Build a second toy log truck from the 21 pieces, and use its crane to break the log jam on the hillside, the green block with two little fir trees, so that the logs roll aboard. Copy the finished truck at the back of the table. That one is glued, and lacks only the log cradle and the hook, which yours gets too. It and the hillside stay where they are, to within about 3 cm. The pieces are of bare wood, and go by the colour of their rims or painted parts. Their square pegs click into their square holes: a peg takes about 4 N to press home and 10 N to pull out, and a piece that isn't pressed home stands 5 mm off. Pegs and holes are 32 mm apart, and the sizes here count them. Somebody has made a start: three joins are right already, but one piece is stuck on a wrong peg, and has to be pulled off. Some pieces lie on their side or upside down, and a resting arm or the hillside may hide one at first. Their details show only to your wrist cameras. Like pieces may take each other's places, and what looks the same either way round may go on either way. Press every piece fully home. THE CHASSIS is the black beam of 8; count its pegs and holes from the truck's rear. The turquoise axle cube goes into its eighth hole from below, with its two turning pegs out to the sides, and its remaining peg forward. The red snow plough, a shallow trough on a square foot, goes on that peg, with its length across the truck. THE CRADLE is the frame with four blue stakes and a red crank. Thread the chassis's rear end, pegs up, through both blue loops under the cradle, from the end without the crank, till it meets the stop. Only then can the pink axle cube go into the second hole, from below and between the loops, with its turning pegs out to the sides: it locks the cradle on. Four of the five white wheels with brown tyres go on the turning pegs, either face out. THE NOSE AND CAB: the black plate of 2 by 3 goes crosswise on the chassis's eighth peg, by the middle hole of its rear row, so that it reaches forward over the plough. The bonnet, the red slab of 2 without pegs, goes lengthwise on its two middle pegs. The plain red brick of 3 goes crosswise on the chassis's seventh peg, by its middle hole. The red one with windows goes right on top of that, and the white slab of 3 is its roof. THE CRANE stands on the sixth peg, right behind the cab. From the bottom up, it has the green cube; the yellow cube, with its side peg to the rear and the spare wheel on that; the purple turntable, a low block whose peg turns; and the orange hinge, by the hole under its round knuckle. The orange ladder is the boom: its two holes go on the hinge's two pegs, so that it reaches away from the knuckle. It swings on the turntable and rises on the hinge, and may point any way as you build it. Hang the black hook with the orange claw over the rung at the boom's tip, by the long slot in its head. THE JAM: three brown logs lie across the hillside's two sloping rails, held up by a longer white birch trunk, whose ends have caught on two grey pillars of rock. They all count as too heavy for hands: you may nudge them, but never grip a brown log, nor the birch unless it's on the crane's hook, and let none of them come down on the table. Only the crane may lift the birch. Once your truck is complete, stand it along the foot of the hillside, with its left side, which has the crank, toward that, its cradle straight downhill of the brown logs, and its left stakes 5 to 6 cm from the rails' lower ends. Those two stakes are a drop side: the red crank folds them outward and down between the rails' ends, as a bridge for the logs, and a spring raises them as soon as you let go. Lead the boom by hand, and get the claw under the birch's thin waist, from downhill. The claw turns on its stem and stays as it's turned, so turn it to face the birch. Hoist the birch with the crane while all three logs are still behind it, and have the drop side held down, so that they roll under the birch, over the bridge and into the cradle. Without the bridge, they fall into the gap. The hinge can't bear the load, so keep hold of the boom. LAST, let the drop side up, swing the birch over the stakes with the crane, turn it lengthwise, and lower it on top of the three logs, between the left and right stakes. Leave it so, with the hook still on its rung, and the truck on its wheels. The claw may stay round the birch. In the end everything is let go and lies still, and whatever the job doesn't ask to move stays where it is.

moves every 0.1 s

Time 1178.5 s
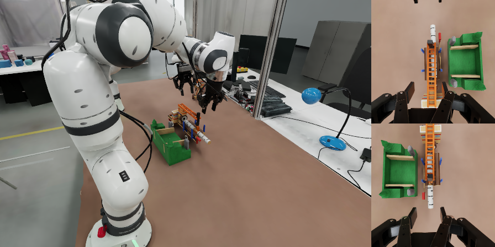C533 R529614447491598515587501550054e460517348 L504612492514597480412503452060e393526565

R501497495 L498495500
R500498496 L498495500
R500500497 L497496499
R499502498 L497497497
R499502499 L498499497
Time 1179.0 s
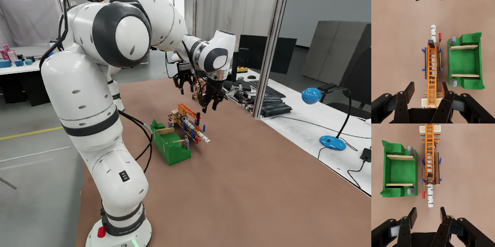C533 R529612446491598515587501549054e459516347 L504610492514597480413502452060e392526565

R499503499 L498501497
R499503499 L498501497
R499503499 L498501497
R499503499 L498501497
R499503499 L498501497
R499503499 L499501498
R499503499
R499502499
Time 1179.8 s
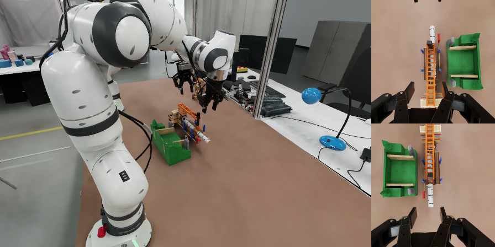C533 R529613446491598515587501549054e459516347 L503610492513597479412501452060e392526565

R500502499
hold
hold
hold
hold
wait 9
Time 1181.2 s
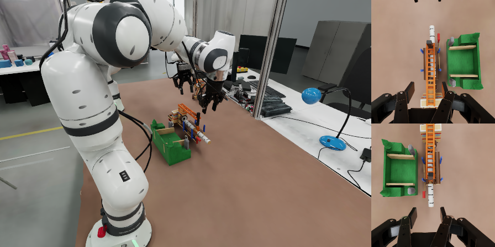C533 R529613446491599515587501550054e459516347 L503611492513597479412501452060e392526565

hold
hold
hold
hold
hold
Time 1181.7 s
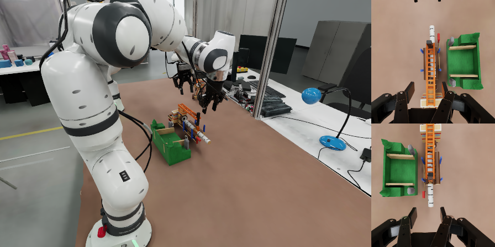C533 R529613446491599515587500550054e459516347 L503611492513597479412501452060e392526565

done
